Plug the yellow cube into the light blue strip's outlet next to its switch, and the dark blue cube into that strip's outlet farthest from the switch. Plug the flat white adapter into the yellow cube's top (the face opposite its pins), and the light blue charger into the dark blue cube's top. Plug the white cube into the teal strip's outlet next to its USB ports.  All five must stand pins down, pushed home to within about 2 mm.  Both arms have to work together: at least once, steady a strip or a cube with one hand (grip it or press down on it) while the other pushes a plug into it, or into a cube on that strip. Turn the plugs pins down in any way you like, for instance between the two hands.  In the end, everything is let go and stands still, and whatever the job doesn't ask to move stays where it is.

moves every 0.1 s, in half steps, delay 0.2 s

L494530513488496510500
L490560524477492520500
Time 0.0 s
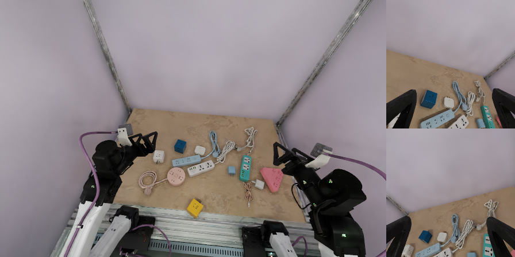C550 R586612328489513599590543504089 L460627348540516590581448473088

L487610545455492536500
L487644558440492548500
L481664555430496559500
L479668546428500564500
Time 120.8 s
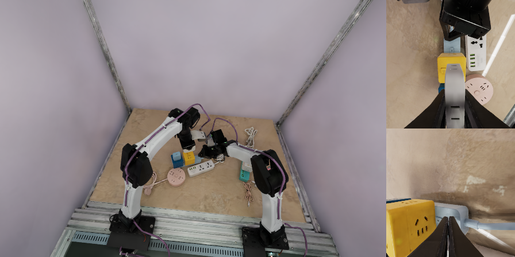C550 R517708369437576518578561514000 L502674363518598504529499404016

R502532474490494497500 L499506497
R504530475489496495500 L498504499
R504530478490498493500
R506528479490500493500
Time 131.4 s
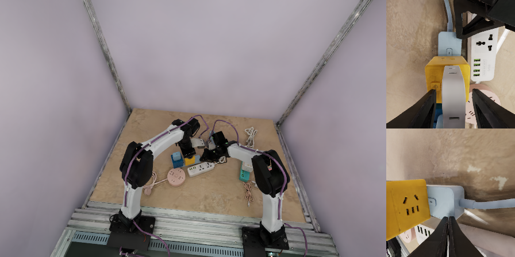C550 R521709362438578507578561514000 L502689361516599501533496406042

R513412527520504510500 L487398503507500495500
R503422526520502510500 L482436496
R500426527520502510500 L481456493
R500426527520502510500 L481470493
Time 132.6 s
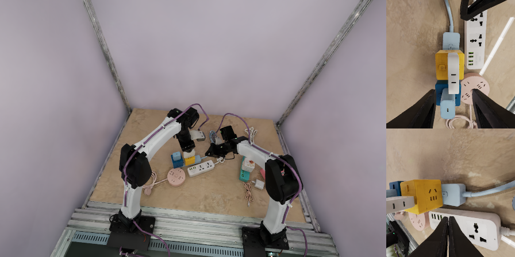C550 R526696364436576514577562516000 L501674362517599503534497406042

R500510500 L502486501
R500510500 L502490501
R500510500
R500510500
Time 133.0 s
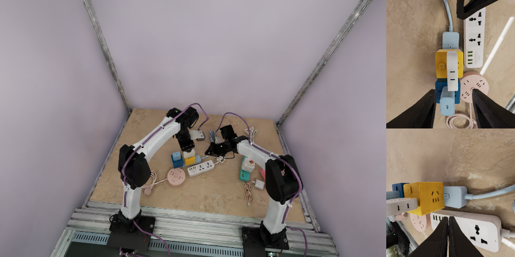C550 R526695365436575515577562516000 L500672361518598504533498406042

R500510500
R503510499
R503510499
R503508499
R501506498
R501504498
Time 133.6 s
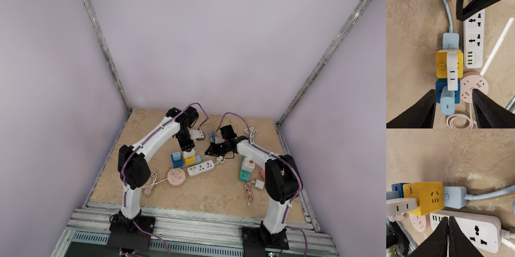C550 R526695365436575515577562517000 L500672361518598504533498406042

hold
hold
hold
hold
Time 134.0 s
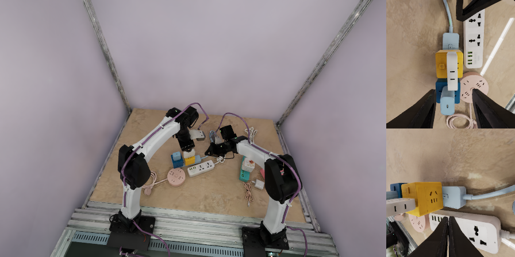C550 R526696365436575515577562516000 L500672361518598504533498406042

hold
hold
hold
hold
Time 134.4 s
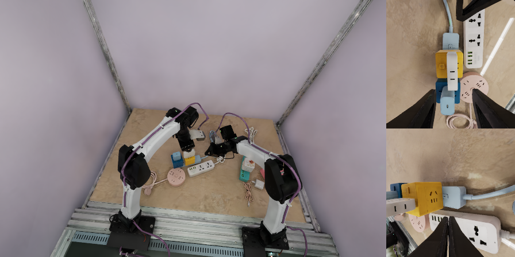C550 R526696365436575515577562516000 L500672361518598504533498406042

hold
hold
hold
hold
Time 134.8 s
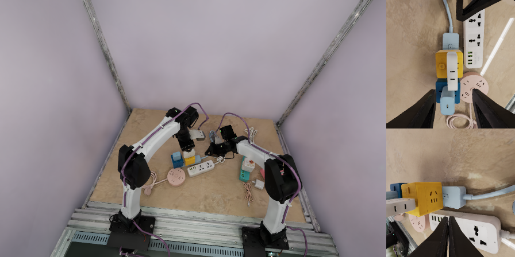C550 R526696365436575515577562516000 L500672361518598504533498406042

done
